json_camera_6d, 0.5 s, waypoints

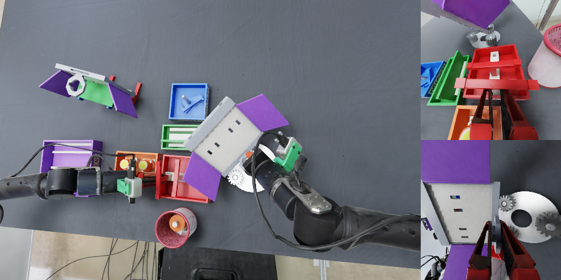R 99 44 563, -26 -38 89, 68 58 44, 11. L -137 106 643, 92 1 38, -3 100 6, 13. Camera 676, -19 -13 -97
{"right": {"position": [0.099, 0.044, 0.563], "rotation": [0.686, -0.720, -0.105, 0.680, 0.583, 0.444], "gripper": 0.011}, "left": {"position": [-0.137, 0.106, 0.643], "rotation": [0.381, 0.064, -0.923, -0.033, 0.998, 0.056], "gripper": 0.013}}

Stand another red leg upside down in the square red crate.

{"right": {"position": [0.099, 0.044, 0.563], "rotation": [0.686, -0.720, -0.105, 0.680, 0.583, 0.445], "gripper": 0.000}, "left": {"position": [-0.136, 0.105, 0.646], "rotation": [0.441, 0.012, -0.897, -0.046, 0.999, -0.010], "gripper": 0.000}}
